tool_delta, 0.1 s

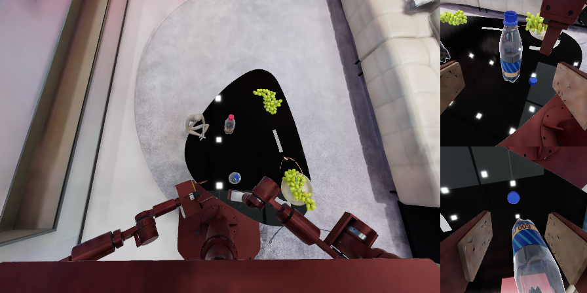R 108 818 -55, -6 100 2, -99 -6 15, 43. L -56 753 -26, 82 48 33, 38 0 -93, 74. Base. Head 0 76. Camera 995, 1 97 24, 100 -1 0

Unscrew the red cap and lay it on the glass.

R499498467501500514531 L500500500500500500500 B500500500
